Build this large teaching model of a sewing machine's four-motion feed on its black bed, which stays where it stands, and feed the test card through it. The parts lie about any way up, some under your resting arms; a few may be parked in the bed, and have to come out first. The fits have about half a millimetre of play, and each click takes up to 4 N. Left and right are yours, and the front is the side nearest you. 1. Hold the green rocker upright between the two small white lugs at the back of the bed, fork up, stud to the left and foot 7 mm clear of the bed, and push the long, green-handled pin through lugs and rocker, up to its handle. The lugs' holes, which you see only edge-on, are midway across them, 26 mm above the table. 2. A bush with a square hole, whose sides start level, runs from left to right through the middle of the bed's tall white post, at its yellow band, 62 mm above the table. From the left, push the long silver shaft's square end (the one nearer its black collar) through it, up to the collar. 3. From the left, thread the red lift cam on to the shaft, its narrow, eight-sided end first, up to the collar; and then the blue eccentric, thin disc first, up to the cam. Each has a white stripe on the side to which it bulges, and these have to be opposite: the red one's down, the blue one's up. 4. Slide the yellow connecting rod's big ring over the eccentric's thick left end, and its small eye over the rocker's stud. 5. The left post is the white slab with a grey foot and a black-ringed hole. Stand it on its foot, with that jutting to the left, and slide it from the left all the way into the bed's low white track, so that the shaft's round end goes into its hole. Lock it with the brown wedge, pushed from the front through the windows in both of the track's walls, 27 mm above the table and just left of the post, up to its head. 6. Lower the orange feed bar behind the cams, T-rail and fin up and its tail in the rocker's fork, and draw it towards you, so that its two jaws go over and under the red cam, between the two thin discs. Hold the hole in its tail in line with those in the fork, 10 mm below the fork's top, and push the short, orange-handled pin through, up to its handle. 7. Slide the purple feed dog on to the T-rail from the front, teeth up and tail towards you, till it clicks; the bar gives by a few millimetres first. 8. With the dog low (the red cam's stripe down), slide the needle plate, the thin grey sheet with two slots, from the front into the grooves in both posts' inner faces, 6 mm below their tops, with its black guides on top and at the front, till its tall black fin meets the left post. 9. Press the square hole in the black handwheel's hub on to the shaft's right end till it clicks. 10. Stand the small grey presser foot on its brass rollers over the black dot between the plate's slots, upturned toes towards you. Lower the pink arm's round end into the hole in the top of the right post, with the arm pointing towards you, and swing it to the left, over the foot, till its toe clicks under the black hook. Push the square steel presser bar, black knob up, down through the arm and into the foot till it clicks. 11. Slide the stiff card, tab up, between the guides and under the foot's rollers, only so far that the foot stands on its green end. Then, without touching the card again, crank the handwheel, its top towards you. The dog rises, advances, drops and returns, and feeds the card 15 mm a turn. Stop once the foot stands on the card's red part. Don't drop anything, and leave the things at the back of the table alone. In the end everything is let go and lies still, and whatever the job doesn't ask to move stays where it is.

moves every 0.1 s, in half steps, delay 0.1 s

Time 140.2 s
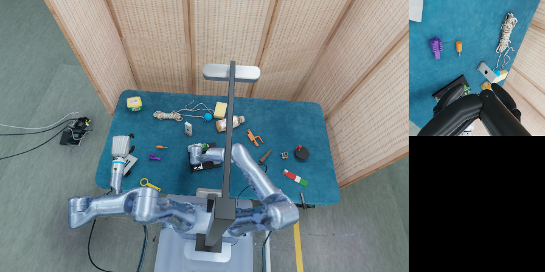C562 R486807373461576448486551585032e537709339 L411769385551570549500443582038e390712291

R512500503
R510500503
R510500501
R508498503
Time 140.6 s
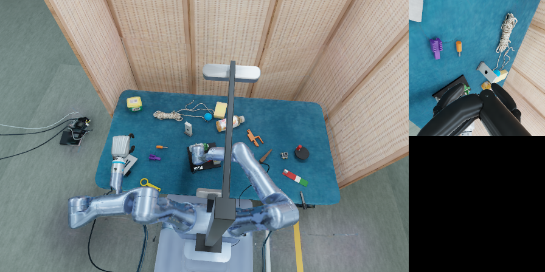C562 R489807373461576448486551585032e539708340 L411769385551570549500443582038e390712291

R504500502
R502500500
R504500500
R504500502
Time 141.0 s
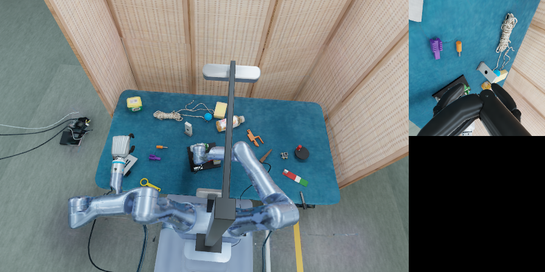C562 R490807373461576448486551585032e540708341 L411769385551570549500443582038e390712291

R504500502
R504500500
R506500502e498488502
R506500502e498488502
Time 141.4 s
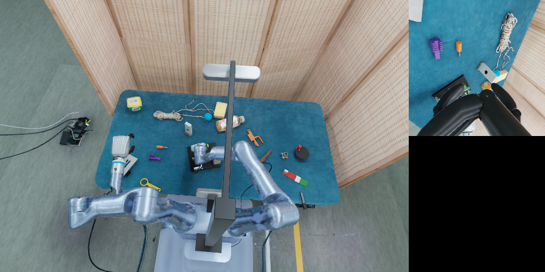C562 R491806374460576448486550585032e541707341 L411769385551570549500443582038e390712291

R508500501
hold
hold
hold
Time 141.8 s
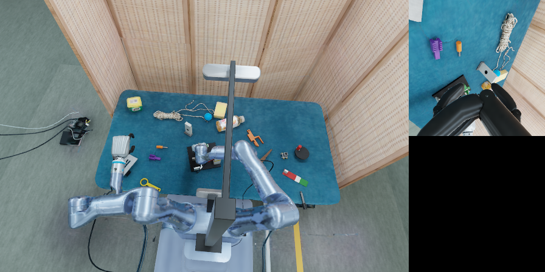C562 R492806374461576448486551585032e541706342 L411769385551570549500443582038e390712291

hold
R506500500500502500490
R512500503500504500490
R514500503
R514500503
R514500503
